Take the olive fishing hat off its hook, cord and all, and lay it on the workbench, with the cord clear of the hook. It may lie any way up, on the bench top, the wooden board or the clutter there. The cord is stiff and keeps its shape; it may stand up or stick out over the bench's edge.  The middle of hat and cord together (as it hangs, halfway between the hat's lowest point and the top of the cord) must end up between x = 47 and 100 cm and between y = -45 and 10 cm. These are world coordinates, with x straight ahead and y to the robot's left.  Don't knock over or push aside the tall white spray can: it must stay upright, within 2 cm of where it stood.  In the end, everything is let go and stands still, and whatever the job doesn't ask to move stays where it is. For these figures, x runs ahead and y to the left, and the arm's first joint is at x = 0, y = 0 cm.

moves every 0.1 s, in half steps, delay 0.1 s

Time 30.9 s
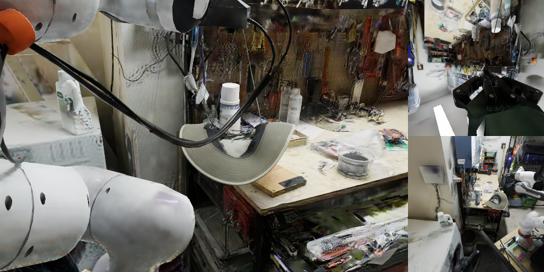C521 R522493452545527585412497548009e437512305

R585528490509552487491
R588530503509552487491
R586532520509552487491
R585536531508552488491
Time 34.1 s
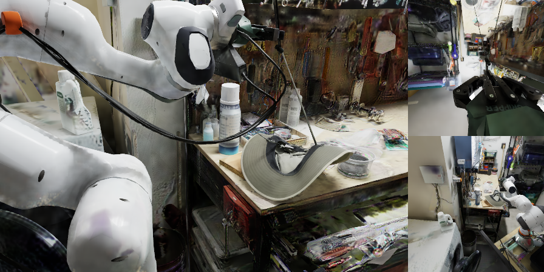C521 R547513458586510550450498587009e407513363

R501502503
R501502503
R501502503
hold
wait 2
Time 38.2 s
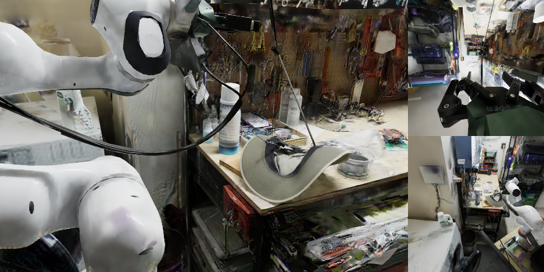C521 R526507447586511550450498587088e394531341

R497500492
hold
hold
hold
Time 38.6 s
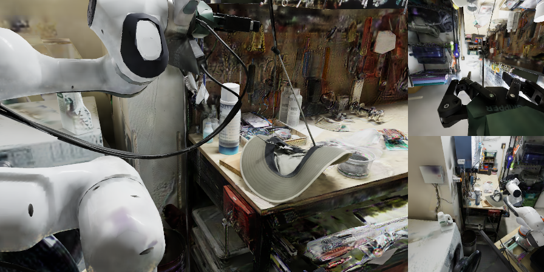C521 R526507445586510550450498587088e393533340

R503500504
R503500504
R502500505
R502500505
R502500505
R502500505
R502500505
R502500505
R502498505
R500498504
R500498504
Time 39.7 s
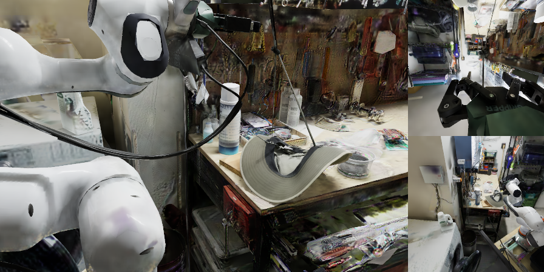C521 R526507445586511550450498587088e393533340

R500496504
R499496502
R499496502
hold
hold
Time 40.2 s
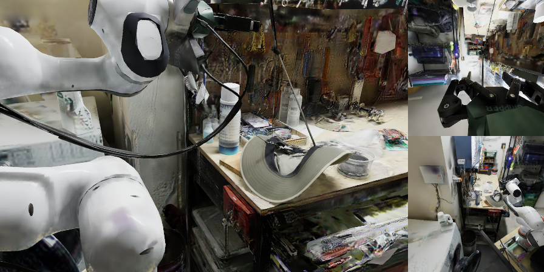C521 R526507446586511550450498587088e393533340

hold
hold
hold
hold
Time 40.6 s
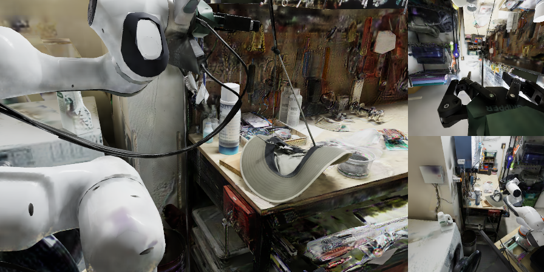C521 R526507446586511550450498587088e393533340

hold
hold
hold
hold
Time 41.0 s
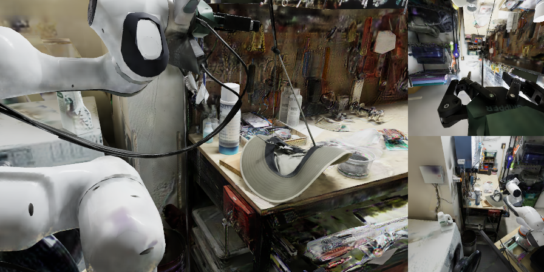C521 R526507446586511550450498587088e393533340

hold
hold
hold
hold
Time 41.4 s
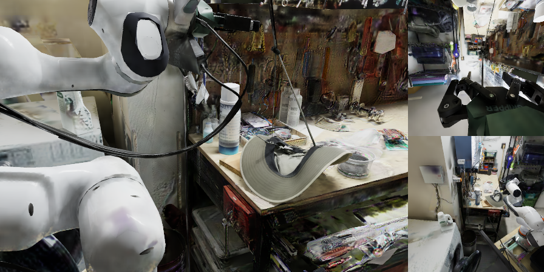C521 R526507446586511550450498587088e393533340

done
